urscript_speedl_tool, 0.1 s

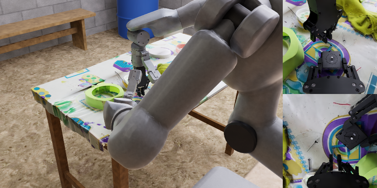R -3 623 1048, 4 100 0, -86 4 -50, 10. L -8 631 968, 21 45 87, 97 0 -24, 47. Camera 658, 0 52 86, 100 0 0

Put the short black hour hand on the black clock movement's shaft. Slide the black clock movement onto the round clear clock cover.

speedl(in_tool([-0.016, -0.011, 0.019, 0.03, 0.00, 0.10]), a=5) # right
rq_move(217) # right
speedl(in_tool([0.000, 0.000, 0.000, 0.00, 0.00, 0.00]), a=5) # left
rq_move(243) # left
